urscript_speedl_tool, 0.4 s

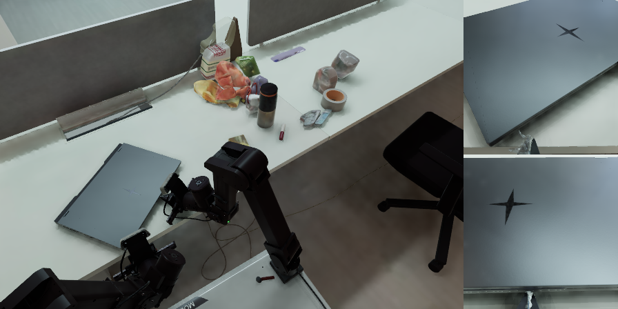R -223 840 532, -88 33 34, 37 3 93, 0. L -266 806 356, -52 36 78, 84 1 55, 0. Camera 852, 0 76 65, 100 0 0

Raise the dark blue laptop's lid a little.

speedl(in_tool([0.049, 0.001, -0.005, 0.00, -0.06, 0.02]), a=5) # right
rq_move(255) # right
speedl(in_tool([0.000, 0.000, 0.000, 0.00, 0.00, 0.00]), a=5) # left
rq_move(255) # left
